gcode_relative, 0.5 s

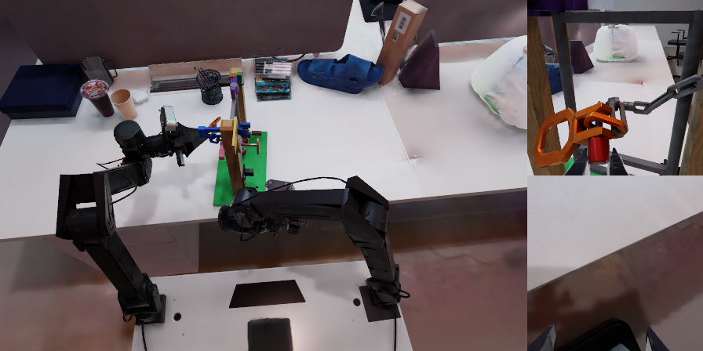R 202 -70 67, 40 -48 -79, -42 -85 31, 52. L 397 137 214, 22 -98 2, -97 -22 5, 11. Camera -145 8 863, 52 -3 -85, -8 -100 -2

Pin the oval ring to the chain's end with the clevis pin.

T1 G91 G1 X37.0 Y-12.4 Z-5.9 A31.9 B-10.0 C-20.8 S53.1
T2 G91 G1 X-9.9 Y-46.2 Z14.4 A-4.5 B0.9 C-4.5 S0.0
